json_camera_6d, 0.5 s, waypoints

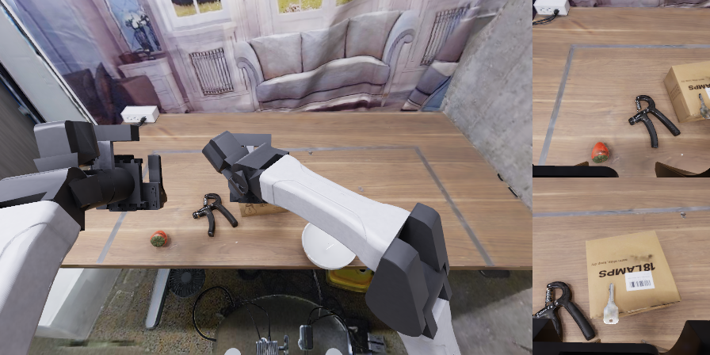R -33 49 634, 4 -2 100, 100 2 -4, 44. L -254 47 529, 3 -9 100, 100 -1 -3, 74. Camera 645, -2 -68 -73
{"right": {"position": [-0.033, 0.049, 0.634], "rotation": [0.024, -1.000, -0.020, 0.999, 0.024, -0.039], "gripper": 0.044}, "left": {"position": [-0.254, 0.047, 0.529], "rotation": [-0.016, -0.996, -0.090, 0.999, -0.013, -0.030], "gripper": 0.074}}

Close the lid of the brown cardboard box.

{"right": {"position": [-0.046, 0.060, 0.646], "rotation": [0.021, -1.000, -0.004, 0.998, 0.021, -0.058], "gripper": 0.045}, "left": {"position": [-0.254, 0.047, 0.529], "rotation": [-0.017, -0.996, -0.089, 0.999, -0.014, -0.029], "gripper": 0.074}}
